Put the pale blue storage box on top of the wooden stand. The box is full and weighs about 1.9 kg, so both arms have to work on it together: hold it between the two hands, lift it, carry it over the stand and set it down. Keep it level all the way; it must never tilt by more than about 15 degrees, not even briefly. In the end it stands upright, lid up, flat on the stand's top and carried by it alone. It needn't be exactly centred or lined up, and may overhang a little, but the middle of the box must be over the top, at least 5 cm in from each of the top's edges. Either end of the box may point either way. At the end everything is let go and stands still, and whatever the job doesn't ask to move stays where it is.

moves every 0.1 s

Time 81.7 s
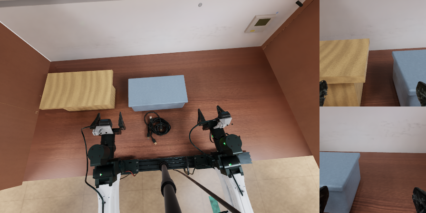C571 R559648300483507598598505517093 L441645292493504600600506507092

R498497502499499503460 L501500501499501504460
R495495503498497507460 L502500502498502508460
R491490507497495512463 L504501504497505515462
R487484509496493517482 L506499506496506521482
R486480511495492520493 L508497506497508524493
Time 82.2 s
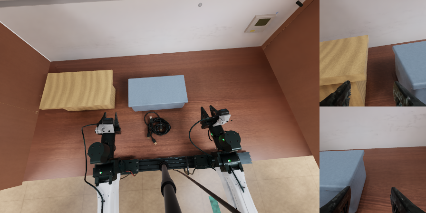C571 R557650302478512597597515520043 L441648294495509599598517503043

R485473512497491522500 L509495506497510526500
R484470513497491523500 L510490507499511527500
R483473514496491522500 L510488507500511528500
R483475515495491522500 L510485507501512528500
R484476517495491522500 L509483507502512528500
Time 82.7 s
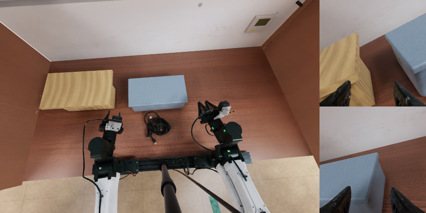C571 R553647308467515593588541525043 L444652296503517599589545490043

R485479518495491522500 L509483508503512528500
R486481518494491522500 L509484508503513528500
R486484519493491522500 L508485509503513528500
R487484519493492521500 L508486509504513528500
R487487520492492521500 L509487509505514527500
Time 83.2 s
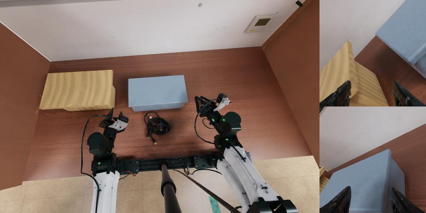C571 R548647315456517588573564524043 L446653298511522597568569477043

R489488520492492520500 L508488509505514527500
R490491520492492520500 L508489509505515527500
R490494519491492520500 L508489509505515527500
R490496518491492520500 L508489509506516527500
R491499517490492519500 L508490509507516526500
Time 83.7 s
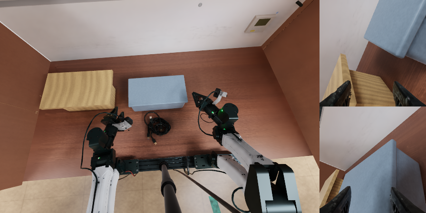C571 R546652321446519582554583517043 L448657300519528594540585466043

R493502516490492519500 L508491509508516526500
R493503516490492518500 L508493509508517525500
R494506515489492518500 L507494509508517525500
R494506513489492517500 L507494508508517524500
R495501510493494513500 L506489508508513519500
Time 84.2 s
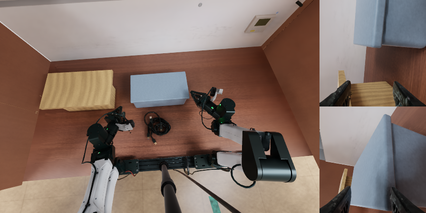C571 R544660325436520574534594504043 L451662302528533590509593463043

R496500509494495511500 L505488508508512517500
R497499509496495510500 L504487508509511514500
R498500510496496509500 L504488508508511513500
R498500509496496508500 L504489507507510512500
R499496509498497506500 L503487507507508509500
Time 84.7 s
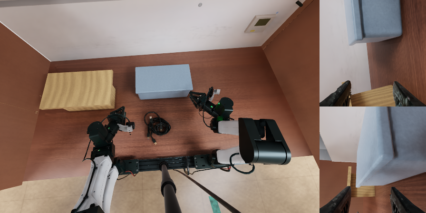C571 R543664325431520570523597495043 L452664302533536588491593465043

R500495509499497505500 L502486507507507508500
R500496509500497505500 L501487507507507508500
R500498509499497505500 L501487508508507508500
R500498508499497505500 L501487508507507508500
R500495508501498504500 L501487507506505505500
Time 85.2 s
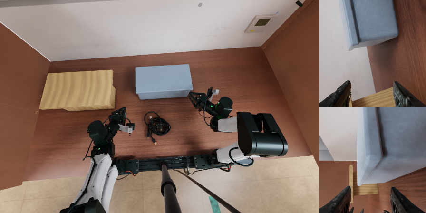C571 R543667326429520567518598490043 L453666302535537586482593468043

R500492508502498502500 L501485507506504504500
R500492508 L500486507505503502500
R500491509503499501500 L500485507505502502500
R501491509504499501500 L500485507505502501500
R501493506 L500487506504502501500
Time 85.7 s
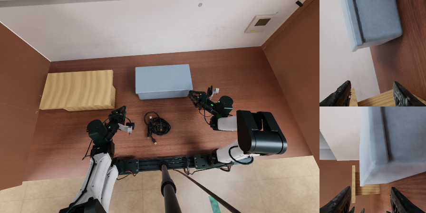C571 R543665327428518567516598492043 L453663304536535587479594471043

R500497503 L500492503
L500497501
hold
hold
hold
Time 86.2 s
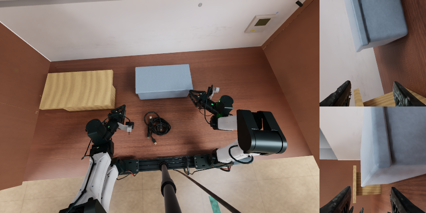C571 R543665328427517567516598493043 L453662304537533587479594473043

hold
R511501502500501501500 L503502508501500500500
R521502504501502503500 L507503516503500499500
R531503509501503505500 L511506524504499499500
R533505512500502506500 L513511527503498497500
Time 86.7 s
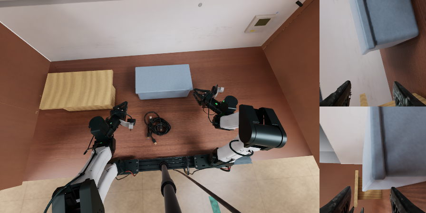C571 R551665331430513570513599495043 L456661310540527588477595481043

R520505522499501505500 L512511529503497497500
R507503531499499504500 L511512531502496496500
R498501531500499503500 L508511527501496497500
R494502533 L506510528501496497500
R489504535 L505508530502496497500
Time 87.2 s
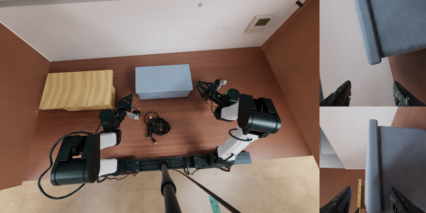C571 R555665344429508570509600497043 L461664323541519589479597489043

R489504535 L505507528502496498500
R490505537499501500500 L503507529501496498500
R491506538 L501505530502497498500
R491506536 L500504529502497498500
R490505531 L501505524501497499500
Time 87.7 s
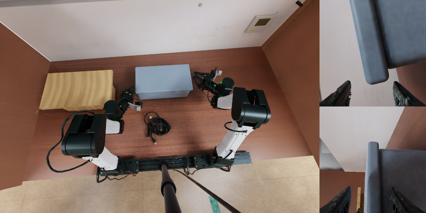C571 R552666359428508569509600498043 L462666336540515590479598493043

R490504526 L502504519
R491505519 L503503514
R492505516498503500500 L502503512
R492506514498502500500 L502506509497498498500
R493506512 L502507507497498498500
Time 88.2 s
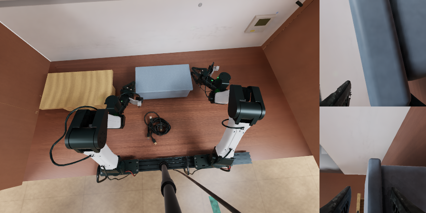C571 R549666366428507569509600499043 L463665342540513591479598495043

R492506507 L504507504497498498500
R490506503498502500500 L507508501497498499500
R490506502498502501500 L506507500497498499500
R489506501498502501500 L507507500497498499500
R490506501498502500500 L507507500497497499500
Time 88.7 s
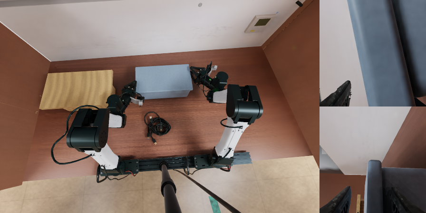C571 R547666367429507570509600499043 L465665343540513591479598496043

R490505501 L507507500497497499500
R493505500 L505507500497498498500
R495505500 L504507500497498498500
R495505500 L504507499497499498500
R495505499 L504507499497499498500
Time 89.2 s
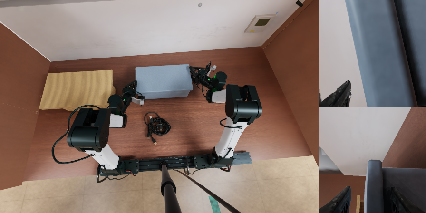C571 R546666368429507570509600499043 L465665343538513591479598495043

R496505499 L504507499497499498500
R496505499 L504507499497499498500
R496505499 L504506498
R496505498 L505506498
R496504497 L505505497
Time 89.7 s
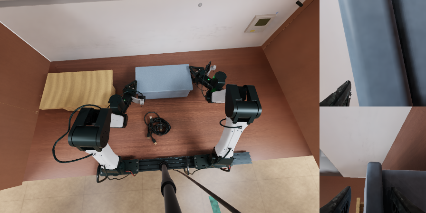C571 R546666368431507572509600498043 L465666344536514592480598493042

R496504497 L505503497
R497504497 L505502497
R497503496 L504502497
R497503496 L504502497
R497503497 L504502497
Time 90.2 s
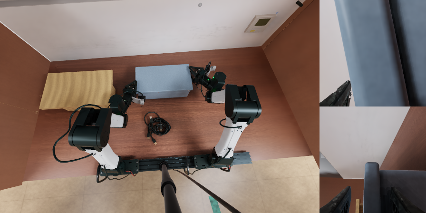C571 R546667368431508572509600497043 L465666344536514592481598493042

R497501497 L504502497
R497501497 L504502497
R497501497 L504502497
R497501498 L504502497
R497500498 L504502498
R497500498 L503502498
R498500498 L503502498
R498500498 L503502498
R498500498 L503502498
R498500498 L503501498
R498500498 L503501498
R501501498499498501460 L499502497500502500460
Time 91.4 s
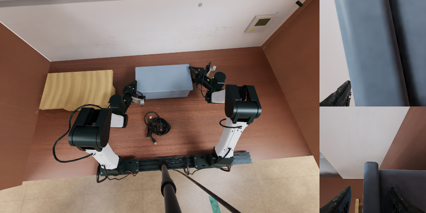C571 R546668368432509572509599496036 L465667343536515592481598492036

R503501498499498501460 L495502497500502500460
R502496499502498501471 L496496499501502500471
R500500500500500500483 L500500500500500500481
R500500500500500500483 L500500500500500500481
R500500500500500500483 L499500500500500500481
hold
R500498500 L500498500
R500497500 L500496500
R500494500 L500493500
R500491500 L500490500
R500487500 L500485500
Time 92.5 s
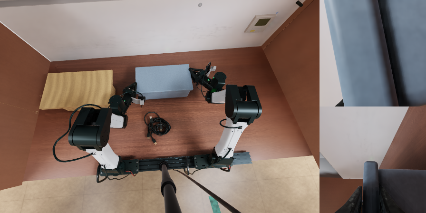C571 R546667368431509572510599497018 L465667343536515592481598492020

R500484500 L500482501
R500485500 L500483501
R500486500 L500484501
R500486500 L500485501503500500490
R500486501 L500485501503500500490
R500486501 L500485501503500500490
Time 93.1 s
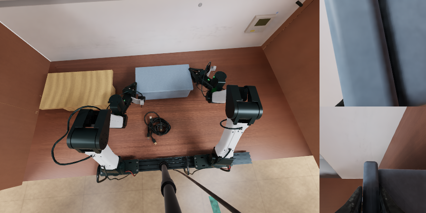C571 R546667368431511572510599495018 L465666343536517592481598490020

R500486500 L500485502503500500490
R500486501503500500490 L500487502503500500490
R500487501503500500490 L500488502504500500490
R500487501503500500490 L499488502504500500490
R500487501503500500490 L499489502504500500490
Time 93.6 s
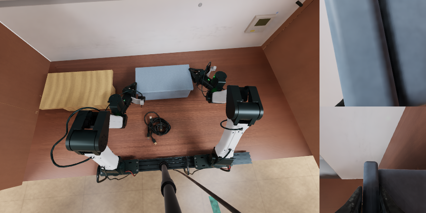C571 R546667367432511572510599494018 L465666342536518592481598489020

R500488502503500500490 L499489502504500500490
R500488502504500501490 L500490502504500500490
R499488502504500500490 L500490502503500500490
R499489502503500500490 L499491502503500500490
R499489502503500500490 L499491502503500500490
R500489502503500500490 L500491502503500500490
R500489502503500500490 L500491502503500500490
R500490502503500500490 L500492502
R500490502503500500490 L500492502
R500490502503500500490 L500492502
R500490502503499500490 L500493502
R499491502503499500490 L499494502
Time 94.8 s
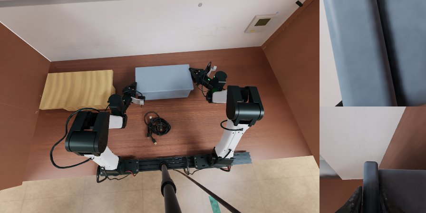C571 R546667367432511572510599493018 L465665342536517592481598490019

R499493502 L499496502
R499494502 L500497502
R500494502 L499497502
R499495502 L499497502
R499495502 L500498502
R499495502 L499498502
R500495502 L499498502
R499496501 L500499502
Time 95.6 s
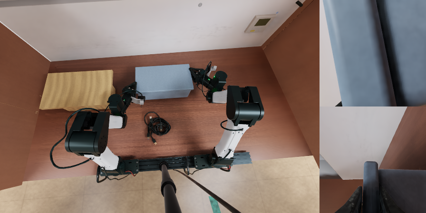C571 R546666367432511572509599494018 L465664342536516592481598490019

R499496501 L500499502
R499496501
R500497501
R499497501
hold
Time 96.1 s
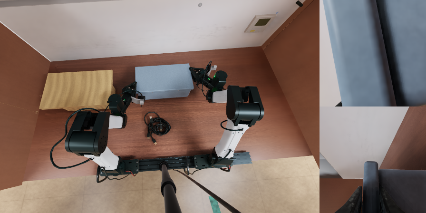C571 R546665368432510572509599495018 L465664343536516592481598491019

hold
hold
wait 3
R497495498 L503495500500501500490
R493490497500498500490 L506490499500502499490
R490481495500496501490 L509481498501504498490
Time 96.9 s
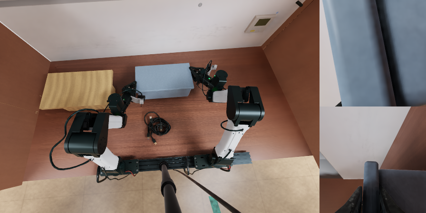C571 R546664368432510572509599495018 L465663343536516592481598490019

R486474494500495501490 L512473497502505496490
R481467493501494502490 L512465496502506495490
R475462491500493503490 L511460495502507493490
R469459491500492503490 L504457494503507492490
R463457491500492503490 L497456493502506491490
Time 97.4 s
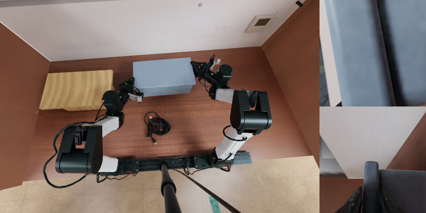C571 R544650368431508572509600497018 L463651342537513592484598492019

R458457490500492504490 L492456493502505491490
R457458489499492504490 L490456493501505490490
R457459489499493504490 L489457493501505489490
R457459489498493504490 L489455493501505489490
R457458489499493504490 L489455493501505489490
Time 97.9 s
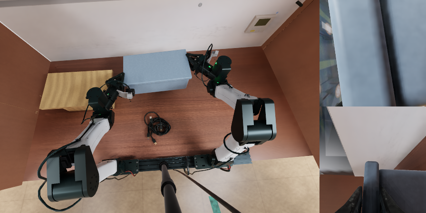C571 R534634367430506571508600499018 L454636340536510593489599494019

R457457489499493504490 L488454494501504489490
R455458488500493504490 L487456493501504490490
R453459488500493504490 L484458492500504491490
R450462487500492503490 L481463491499504492490
R447465486500492503490 L479468491498504492490
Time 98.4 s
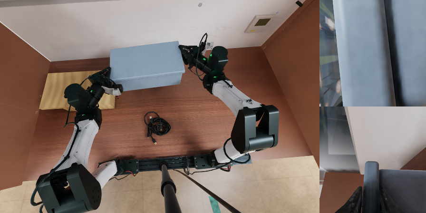C571 R522620366429505570506600499018 L442622337535508594493600495018

R458474487501493503490 L489477493499505492490
R456476486501493503490 L487482493498505492490
R451478485501493502490 L482485491497505492490
R457481486501493502490 L488488493497505492490
R453480486502493502490 L485490492498505492490
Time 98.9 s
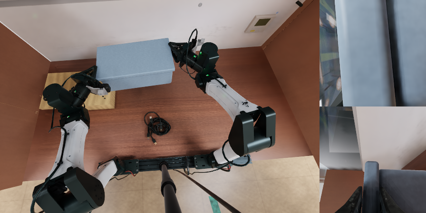C571 R511615364428505569506600499018 L431616334533506594494600495018

R450482485502492502490 L482494491496504492490
R441485484502492502490 L473498489495504491490
R437489484502492503490 L470502490495504491490
R436493486501492503490 L469508491494504490490
R435499488500492502490 L468515494493504489490
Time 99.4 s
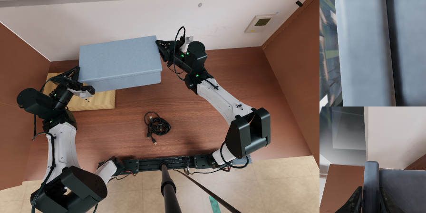C571 R496608360426501567504600503018 L417610329531503595493600499018

R434505490499492501490 L467522495491504488490
R433506489499492501490 L467525495491504487490
R433504488499492502490 L467522494492504487490
R433502487500492502490 L467520494492504487490
R433500486500492503490 L467519494493504486490
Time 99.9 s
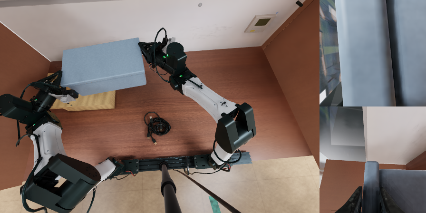C571 R477609359424502565504600502018 L399612325529504596495600498018

R434500485500492503490 L468519494493504486490
R434501484500492503490 L468521493492504485490
R433501484500492503490 L467521493492504485490
R433501483500492503490 L467521493493504484490
R433501482500493503490 L468522493493504484490
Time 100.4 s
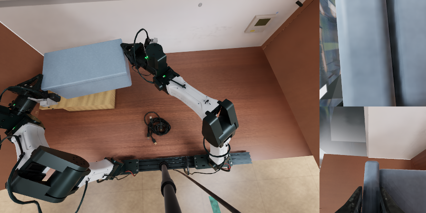C571 R459609357422501562503600503018 L382611320526504597495600497018

R434501481500493502490 L468523494493504483490
R434500480500493503490 L469521494494504483490
R438501481501494503490 L469522494494504483490
R441503482501495503490 L469523494494503483490
R447507483500496503490 L472528495494503483490
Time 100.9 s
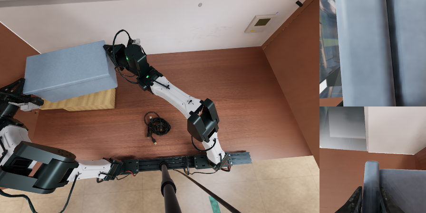C571 R441609355420501560503600503018 L365612316523504597495600498018

R452511485500496503490 L474533495494503483490
R461518488500497503490 L481541497494502482490
R470523491500498503490 L487546499494502483490
R478527493 L494547501495502483490
R482530494500499502490 L498546501495502484490
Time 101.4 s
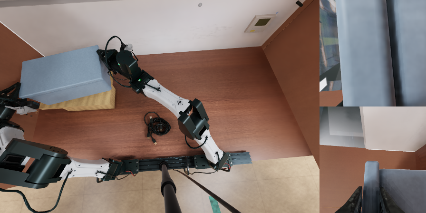C571 R433614354419499559502600504018 L357617315523503597495600498018

R487533495498500500514 L499543500495501484514
R490538496497500498513 L499545499494501484512
R491542497495500497511 L497544499494501485511
R491549499493501495500 L498537499495500488500
R493548501493502495517 L497530498496499490517
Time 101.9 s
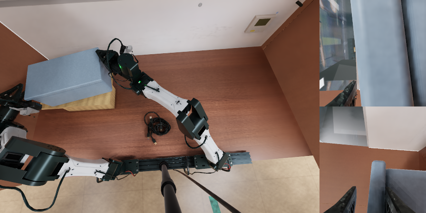C571 R433615353419496558499600506035 L357622315524503597498600498035

R495547502493502495517 L497526497497499491517
R495550503493502494509 L496526497497499492509
R496551504492503493500 L494528497496498490500
R497549505493503494500 L493529498496498489500
R498547505493503494500 L492527498496498490500
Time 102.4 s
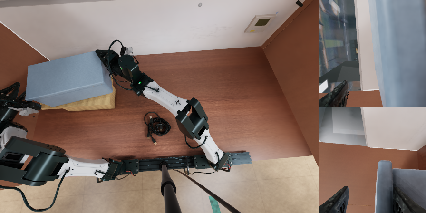C571 R433617353418497558500600506049 L357620315525502597494600500048

R499544506492503493500 L491525498496497490500
R499541506493503494500 L491525498496497490500
R499540506493503494500 L491526498496497490500
R499538505493503495500 L490526498496497489500
R499538505493503495500 L490526498496497489500
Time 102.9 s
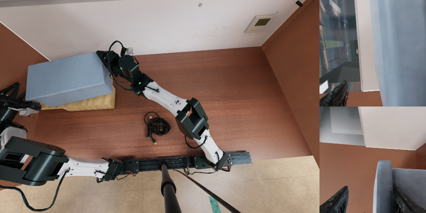C571 R433619353418498558501600505049 L357620315526502597494600500048

R499538506493503495500 L490526498495497489500
R499538506493503495500 L491526498495497490500
R499536505494503495500 L491525498496497492500
R499531505495503496500 L492524498497496494500
R499527505496503496500 L491524499497496494500
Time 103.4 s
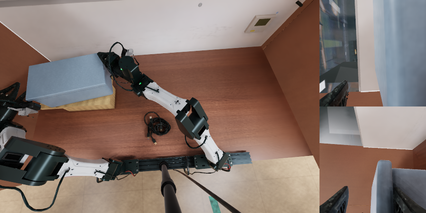C571 R433621353418500558502600503049 L357621315527502596497600498048

R499527505496503496500 L492523499497496494500
R499526505496503496500 L493521499497496494500
R499526505496502496500 L495514499498497496500
R499525505497502496500 L496504500
R499524504497501496500 L497500500
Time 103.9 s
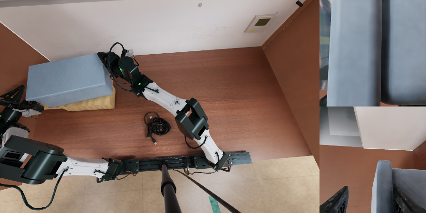C571 R433621353419499559501600503049 L356626315526503596503600496048

R499524504497501496500 L497500500
R499524504497501496500 L497500500
R499523504497501496500 L498499500
R499522504497501496500
R499522504497501497500
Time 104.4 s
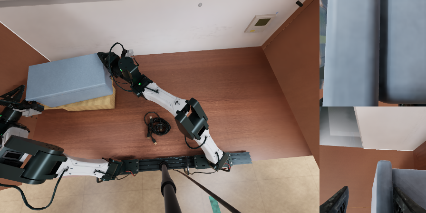C571 R433621353420499559501600503049 L356627315525503597503600496048

R499521504497501497500
R499521503497500497500
R499518502498500497500
R500510501
R501495500
